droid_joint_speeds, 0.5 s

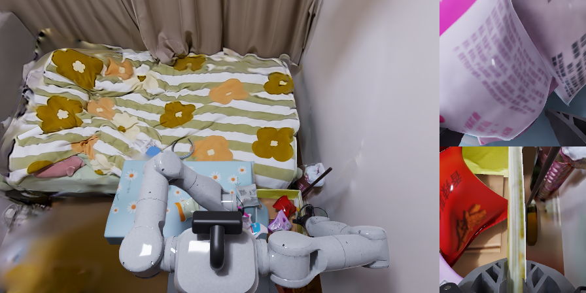R joints -56 -14 -12 -87 94 -4 -11, 265 -435 -60, 42 0 -91, -1 -100 -1, 8. L joints 4 -88 46 -100 -99 39 19, 233 -42 20, 0 -7 -100, -100 -5 1, 61. Camera -102 -13 1311, 50 1 -86, 2 -100 0

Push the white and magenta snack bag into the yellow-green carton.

[0.00, 0.00, 0.00, 0.00, 0.00, 0.00, 0.00, 1.00, 0.02, -0.17, -0.03, 0.16, -0.09, 0.03, -0.02, 0.21]
